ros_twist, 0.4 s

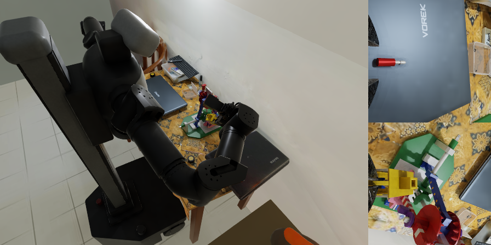R 402 -152 204, 16 62 -77, 78 40 48, 6. L 165 284 59, 71 -1 -70, -2 -100 0, 40. Camera -62 -707 959, 30 60 -74, 89 -45 0

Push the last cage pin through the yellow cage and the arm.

right_twist: {linear: {x: 0.000, y: 0.000, z: 0.000}, angular: {x: 0.00, y: 0.00, z: 0.00}}
right_gripper: {position: 0.000}
left_twist: {linear: {x: 0.010, y: 0.000, z: -0.014}, angular: {x: 0.00, y: 0.01, z: 0.00}}
left_gripper: {position: 0.027}
